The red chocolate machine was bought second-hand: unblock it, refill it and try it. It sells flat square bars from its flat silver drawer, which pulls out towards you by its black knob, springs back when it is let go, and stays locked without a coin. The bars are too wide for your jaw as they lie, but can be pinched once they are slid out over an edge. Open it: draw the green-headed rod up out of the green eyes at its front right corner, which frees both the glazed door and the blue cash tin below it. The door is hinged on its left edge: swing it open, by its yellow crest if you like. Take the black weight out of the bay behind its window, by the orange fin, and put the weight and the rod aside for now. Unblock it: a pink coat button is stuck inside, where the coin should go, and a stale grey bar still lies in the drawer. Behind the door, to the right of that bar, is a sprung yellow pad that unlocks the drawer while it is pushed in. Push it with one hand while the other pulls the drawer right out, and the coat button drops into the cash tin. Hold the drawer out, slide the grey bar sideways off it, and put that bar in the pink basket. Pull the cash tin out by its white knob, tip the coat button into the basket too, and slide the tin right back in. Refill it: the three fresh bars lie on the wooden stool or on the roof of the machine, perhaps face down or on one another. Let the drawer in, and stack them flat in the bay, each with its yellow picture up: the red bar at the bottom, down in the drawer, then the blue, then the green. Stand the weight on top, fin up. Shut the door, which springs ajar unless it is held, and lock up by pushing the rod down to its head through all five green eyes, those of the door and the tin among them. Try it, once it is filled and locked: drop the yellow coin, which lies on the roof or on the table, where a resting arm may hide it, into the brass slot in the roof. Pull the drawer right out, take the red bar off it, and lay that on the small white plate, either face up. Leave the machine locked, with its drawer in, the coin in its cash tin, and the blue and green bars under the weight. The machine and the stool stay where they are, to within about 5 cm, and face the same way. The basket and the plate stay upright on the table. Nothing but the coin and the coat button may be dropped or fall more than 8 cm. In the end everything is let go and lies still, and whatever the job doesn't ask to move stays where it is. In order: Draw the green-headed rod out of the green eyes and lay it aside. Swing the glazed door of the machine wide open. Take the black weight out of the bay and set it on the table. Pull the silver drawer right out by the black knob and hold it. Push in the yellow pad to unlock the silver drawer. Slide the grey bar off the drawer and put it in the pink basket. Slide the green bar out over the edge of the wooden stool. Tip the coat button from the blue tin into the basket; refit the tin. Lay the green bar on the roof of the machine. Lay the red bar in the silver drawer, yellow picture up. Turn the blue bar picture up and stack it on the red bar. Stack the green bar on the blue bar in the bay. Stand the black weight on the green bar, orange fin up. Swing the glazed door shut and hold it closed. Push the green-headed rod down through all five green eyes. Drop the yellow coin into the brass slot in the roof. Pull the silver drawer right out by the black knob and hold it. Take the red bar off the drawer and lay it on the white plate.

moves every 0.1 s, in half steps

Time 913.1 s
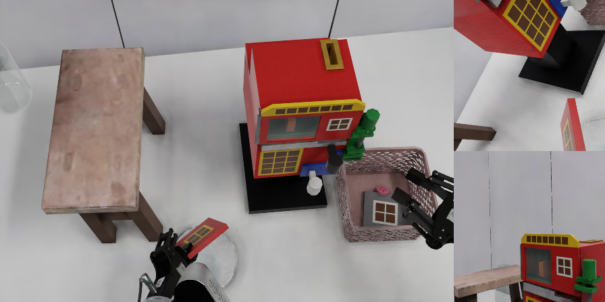C562 R553647318424504564564500576029e623605228 L488680307516565574552558438008e451616199

hold
hold
hold
hold
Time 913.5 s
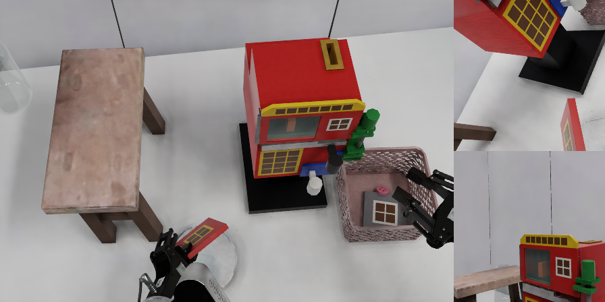C562 R554647318424504565565500576029e623605228 L488680307516565574552558438008e451616199

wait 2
L500522500
L500544500
L502548500
L506542503
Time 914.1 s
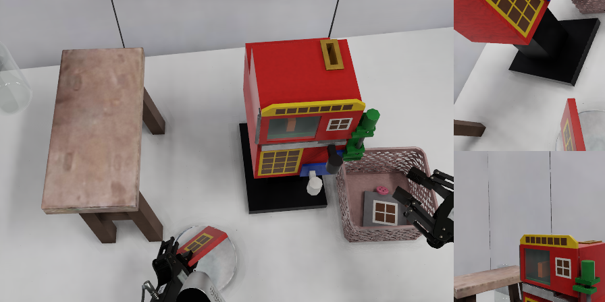C562 R554647318424504565565500576029e623605228 L487689307516566574552558437008e453616200

L504530502e505504511
L502518502e497502510
L504504504502504502537
L500502502500500500537
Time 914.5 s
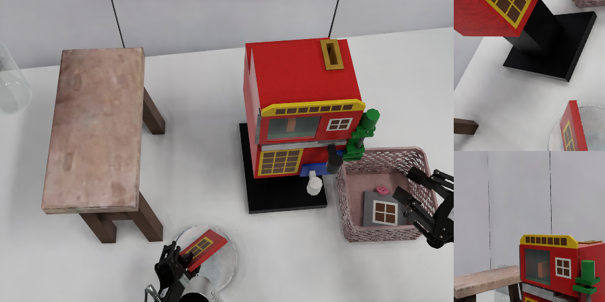C562 R554647318424504565565500576029e623605228 L488693307516566574552558437024e454617202

L502500502502500500529
L500500500500500500510
hold
hold
